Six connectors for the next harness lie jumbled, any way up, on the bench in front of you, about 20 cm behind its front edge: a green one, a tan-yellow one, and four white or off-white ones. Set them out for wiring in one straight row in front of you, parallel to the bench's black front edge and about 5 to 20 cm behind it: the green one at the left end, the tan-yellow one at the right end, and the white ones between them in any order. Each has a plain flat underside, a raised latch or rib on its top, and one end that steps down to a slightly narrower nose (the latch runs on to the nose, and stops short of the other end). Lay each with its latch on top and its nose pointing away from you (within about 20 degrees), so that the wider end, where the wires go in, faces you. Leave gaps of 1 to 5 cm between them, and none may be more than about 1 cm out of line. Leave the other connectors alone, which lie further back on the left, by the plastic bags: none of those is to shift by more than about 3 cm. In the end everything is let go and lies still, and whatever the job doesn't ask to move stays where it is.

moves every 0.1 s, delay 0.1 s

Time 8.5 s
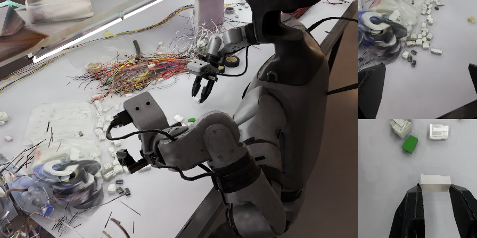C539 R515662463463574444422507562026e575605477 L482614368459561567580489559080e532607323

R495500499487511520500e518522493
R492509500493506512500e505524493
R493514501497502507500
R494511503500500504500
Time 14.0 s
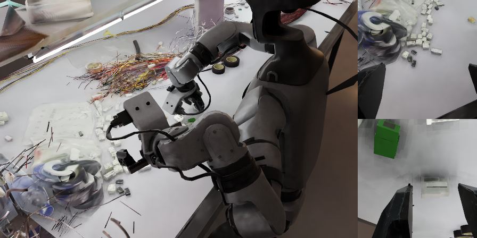C539 R516666466539589525433509573027e531600455 L482614368459561567580489559080e532607323

R501500502500500500493
R501500502500500500493
R501500501500500500493
hold
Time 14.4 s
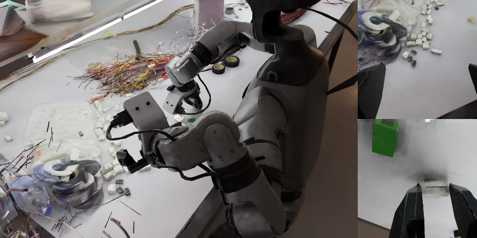C539 R516666467539589525433509573026e531599455 L482614368459561567580489559080e532607323

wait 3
R500497500
R500494500
R500482499
R501472498499500501490
R503471492494499505490
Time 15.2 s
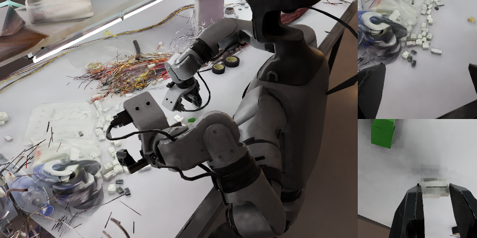C539 R515660467537589526432507573026e533596458 L482614368459561567580489559080e532607323

R505476485489497510504
R504486472479494520500
R503493462472491527490
R501496454465489533490e558521539
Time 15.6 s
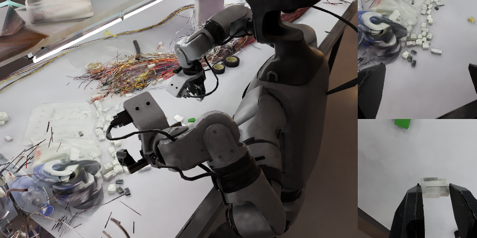C539 R519657462521598507430510571026e544594467 L482614368459561567580488559080e532607323

R495491451464487537504e565519530
R495490448460488537500
R495490446459487537490
R493489450461487536490
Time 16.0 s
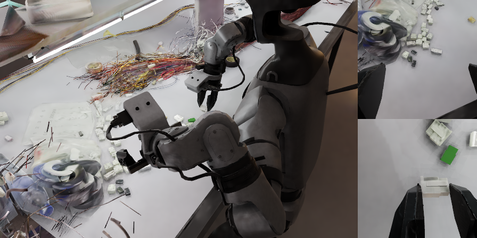C539 R520659447485592464421511560026e566602476 L482614368459561567580488559080e532607323

R491488454463488535504
R491495464472490528500
R493504477480493521500
R495513486489495512490
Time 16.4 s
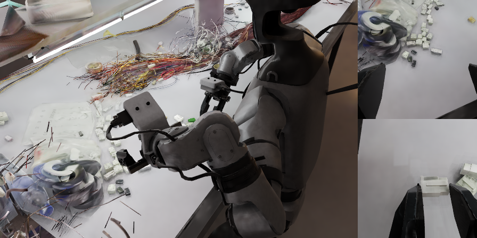C539 R517661433464563432413503549026e580611475 L482614368459561567580488559080e532607323

R499521492494497505490
R501519496498499502504
R502516496e502515493
R502509496498500501490e503511494
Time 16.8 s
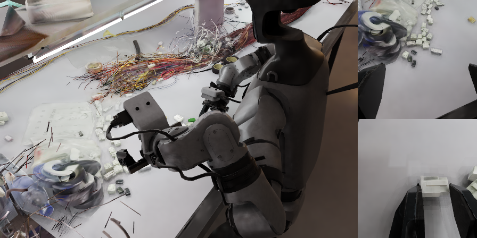C539 R517668432463561430412502548026e580616473 L482614368459561567580488559080e532607323

R500503496
R500500498499500500504
R501500497
R501500497498500499490
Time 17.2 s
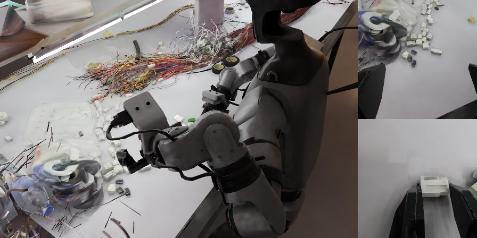C539 R516668432463561430412501547026e581618472 L482614368459561567580488559080e532607323

R501500497
R501500497498500499514
R502500498499501499511
R501499498499500500507
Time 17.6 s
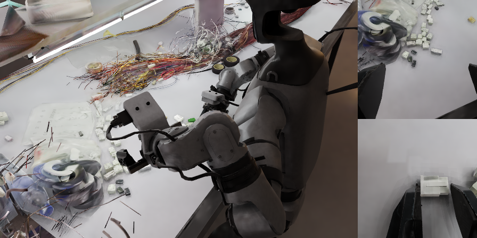C539 R517669432463561430412503548036e581618472 L482614368459561567580488559080e532607323

R500497497
R499498499
R499498499
hold
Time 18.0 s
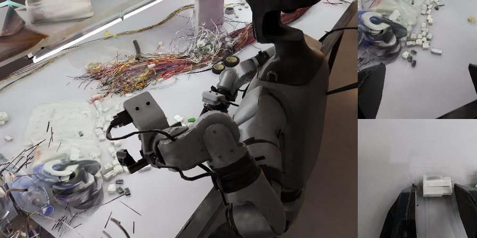C539 R517669432463560429412502548036e581618472 L482614368459561567580488559080e532607323

hold
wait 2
R500497500 L501503503500500500461
R500494500 L502506505500500500461
R501480502 L507522519500500499474
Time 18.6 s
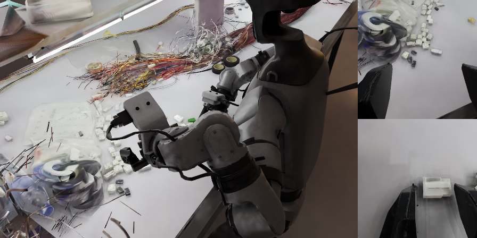C539 R517668431463560429412502547036e581617472 L482614369458560568580489559047e531610324

R501467504501499499500 L511536531499501499493
R508454514505493497500 L518554548499509498500
R515449523507486495500 L523566558497515497500
R526457542514477492500 L523566565498529500500e507525511
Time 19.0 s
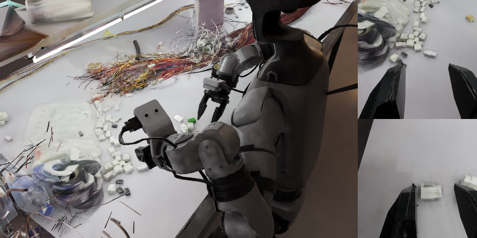C539 R519654437470565430408501540036e582608475 L486630383462560571583487555041e530618327

R533467553518471491500 L524563566498539502500e497508505
R537483565523467493500 L523548566499548504500
R539494571526465495500 L524535568501552504500
R536499566525467499500 L525523565500552502500
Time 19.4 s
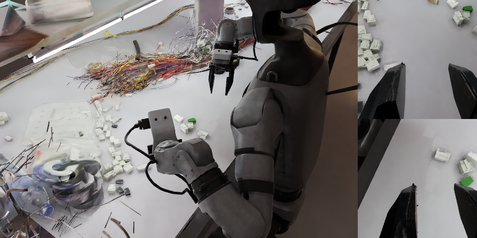C539 R531645455502581441400504502036e581597477 L493645406498559581599492508041e522623333

R532500560523471501500 L527521561500551500500
R523501540516480500500 L529523559499551499500
R517504525510488499500 L530529556498551499500
R511505511504496498500 L527533548497546500500
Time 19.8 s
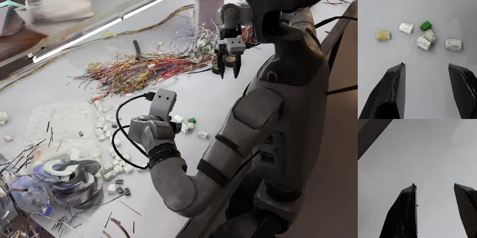C539 R538645469514591462404503473036e580593477 L502649429545556570586495449041e502625351

R505502508 L521533539496540501500
R502500506 L512524524497527502500
R501500506e498491500 L505515513499517502500
R501499505e497490499 L500506504501507502500
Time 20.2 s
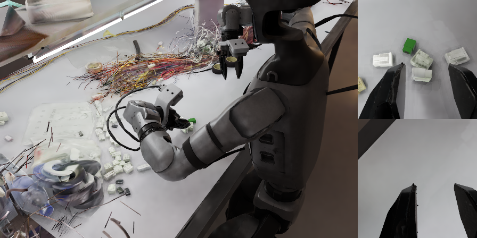C539 R539645471515592464405504470036e580593477 L509660438566558548563492423041e497628370

R502500504500503499500 L500498505502504502500
R503502501499503498500 L500493504503503503500e495493502
L501492504503502502500e495493502
R498498501 L502491505503502501500
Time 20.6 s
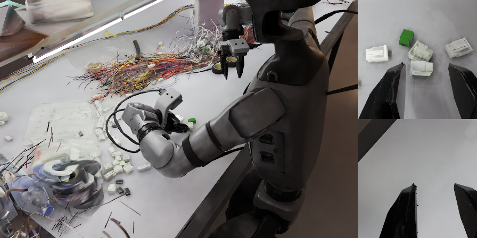C539 R540646471516592464404506473036e579591477 L508662438567559546561492422041e496628372

L502490507504502501500
L501492505503502501500
L501495502
L501497501
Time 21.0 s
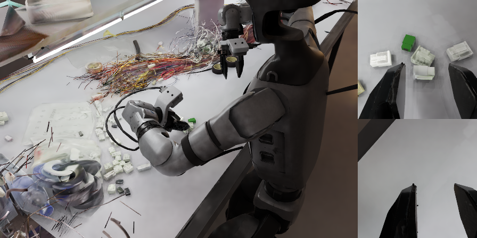C539 R540645472516592464404506473036e579591477 L509660439567558546560494421041e496627372

hold
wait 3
L499501500
L498503501
L498505501
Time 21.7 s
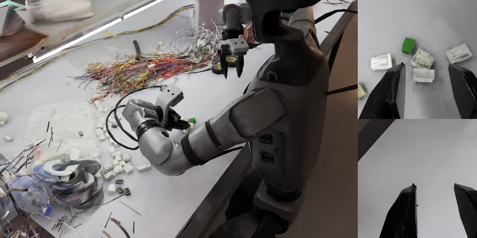C539 R540645472516592464404506473036e579590477 L509659439567558546560495420041e496627373

L498507500
L499508500
L499508499
L500508499
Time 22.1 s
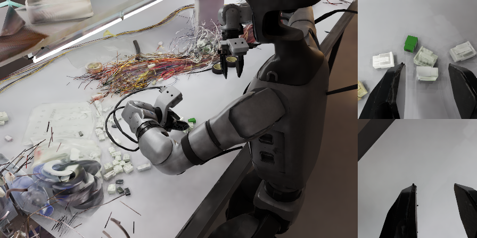C539 R540645472516592464404506473036e579590477 L508661440567558547560495420041e496627373

L500509499e498497501
L501510499e498497502
L501508498
L501506499
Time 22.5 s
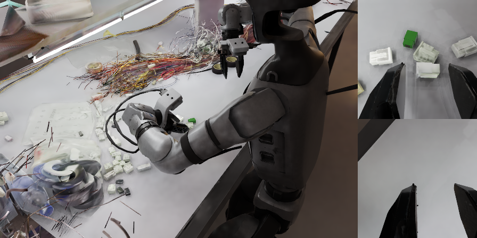C539 R540645472516592464404506473036e579590477 L509663439567558546560495420041e495627374

L500506500
L500505500
L500504499
L500503499499500500471
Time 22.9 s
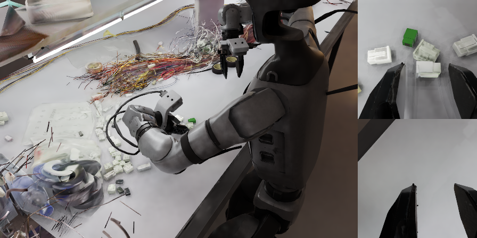C539 R540645472516592464404506473036e579590477 L508664440567558547560495420041e496627374

L500502499499501500471
L500503499499500500483
L500503499499500500493
L500502499499500500493
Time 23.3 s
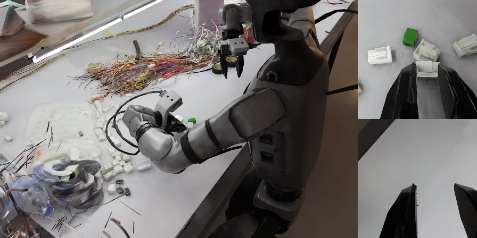C539 R540645472516592464404506473036e579590477 L508664440567558547560495420019e495627374

L500502498499500500493
L500502499
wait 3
L500498499
L500495499
L500483499
L500473500
L502469502501503501490
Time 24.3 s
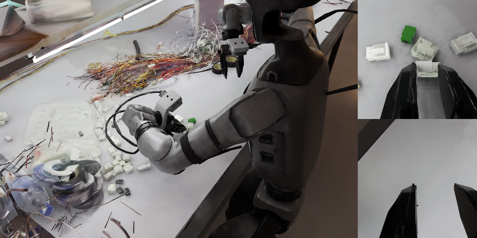C539 R540645472516592464404506473036e579590477 L508662438566560545560493421019e495625374

L503471505501505502490
L505481504496515509504
L506489503493523515500
L507497501490533525490
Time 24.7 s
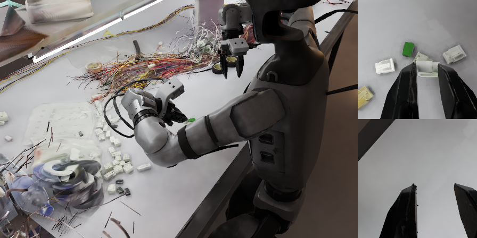C539 R540645472516592464404506473036e579590477 L510655439567567532548495412019e492619378

L508501499490539531490e498469541
L509501499493543536504e501467538
L508503498496544537500
L509504498502544535490
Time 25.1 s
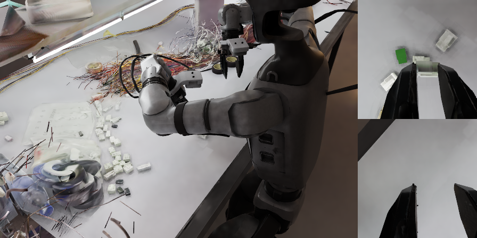C539 R540645472516592464404506473036e579590477 L512656438541591498502497400019e492610390

L510501500506546533490
L509500500511546529504
L510499502513546525500e501477508
L510498502515546520490e499477503
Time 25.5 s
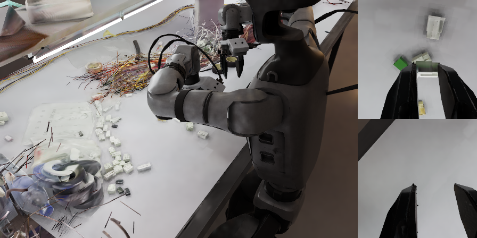C539 R540645472516592464404506473036e579590477 L513657438500600498445498416019e493604396

L511499501515546517490
L512501500514546511504
L511499502514547508500
L511498503511547505490
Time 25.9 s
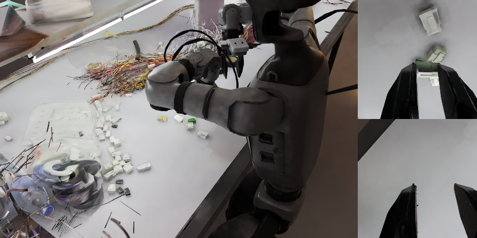C539 R540645472516592464404506473036e579590477 L516657439491598516413500451019e493600396

L510498503509547504490
L510497503508547502504
L510497503507546501500
L507497503507543500490
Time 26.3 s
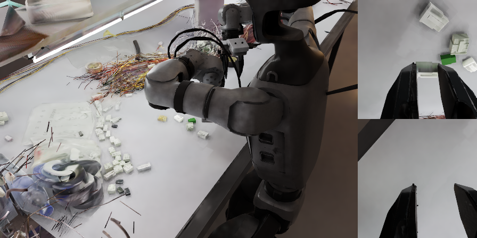C539 R540645472516592464404506473036e579590477 L521658440502596528400501506019e492599395

L506498503506541500490
L503505503505532500504
L501510504504524501500
L499517503503513501490
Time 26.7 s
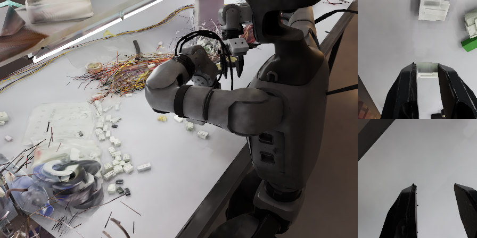C539 R540645472516592464404506473036e579590477 L523661441517594529412502547019e493603395

L499521503503506501490
L499520502502502501504
L500516502
L500509502501500500490
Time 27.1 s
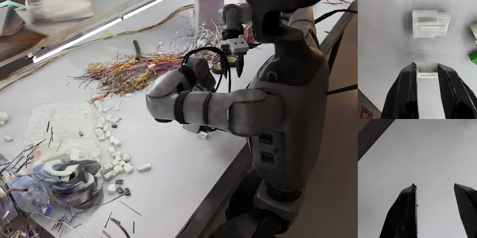C539 R540645472516592464404506473036e579590477 L523667441517594530413500550019e493607394

L500505502
L500502502500500500504
L499501502
L500500501500500500490e499494502
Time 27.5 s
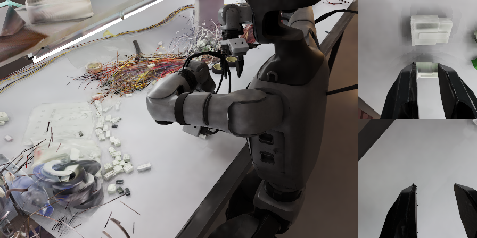C539 R540645472516592464404506473036e579590477 L523668441517594530413500550019e493608394

L499499502e499493501
L500499501500499499514
L500499501500499499514
L500498501500499500510
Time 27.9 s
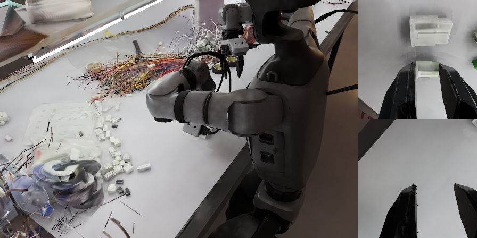C539 R540645472516592464404506473036e579590477 L523669441517594530413500550031e493607395

hold
hold
hold
hold
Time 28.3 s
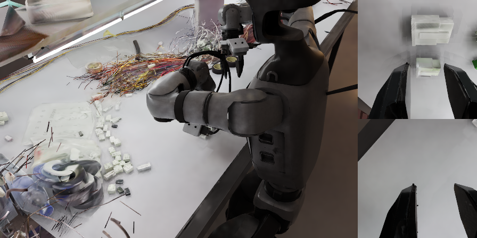C539 R540645472516592464404506473036e579590477 L523668441517594530413500549032e493607395

hold
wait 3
L500497500
L500494500
L500485499500500500514
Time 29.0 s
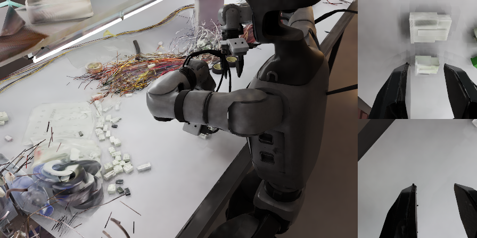C539 R540645472516592464404506473036e579590477 L523667442517594531413500549032e493605395

L500477499500500500514
L498477498498492500508
L498483498496484501500
L495492497491469501491
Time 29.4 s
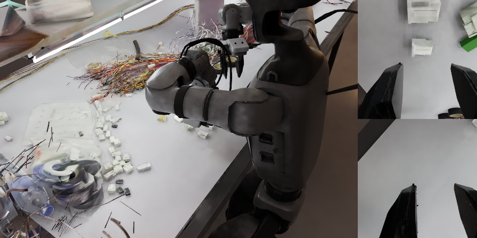C539 R540645472516592464404506473036e579590477 L522660442510595531408498538044e493601396

L492496498488459501491
L490500497485450499495
L488503496483445498500
L487503496483443496500
